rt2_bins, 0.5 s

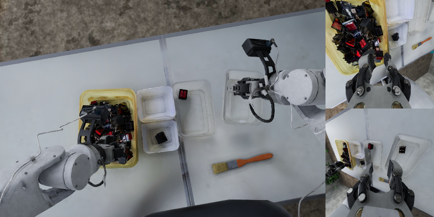R 433 -245 149, 34 43 -84, -1 -89 -46, 42. L 340 103 112, 25 -41 -88, -27 -90 34, 23. Camera 204 2 1078, 22 -4 -97, -18 -98 0

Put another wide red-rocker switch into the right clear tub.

0 117 168 137 189 128 138 165 135 118 161 120 96 74 236
